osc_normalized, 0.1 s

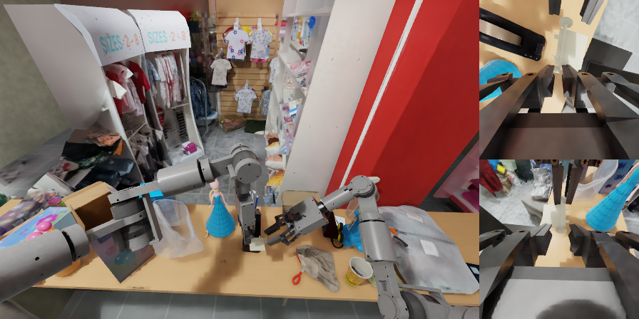R 508 -112 180, -7 74 -67, 99 10 1, 28. L 504 -25 183, -7 -6 -100, -96 -26 9, 12. Base. Camera 101 1 814, 81 0 -58, 0 -100 0

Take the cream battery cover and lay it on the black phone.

[0.000, 0.003, -0.001, 0.000, 0.000, 0.000, 0.22, 0.000, 0.000, 0.000, 0.000, 0.000, 0.000, 1.00, 0.000, 0.000, 0.000]
